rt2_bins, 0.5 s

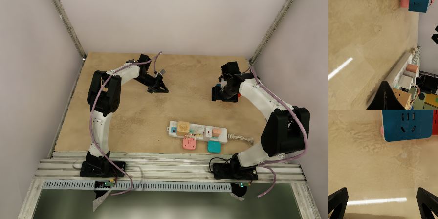R 338 -258 123, 34 -4 -94, -5 -100 2, 73. L 395 18 97, -14 -83 -54, -17 -51 84, 0. Camera -157 41 838, 51 -1 -86, 1 -100 2

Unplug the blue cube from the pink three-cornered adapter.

0 144 113 127 129 125 130 50 128 128 128 128 128 128 255
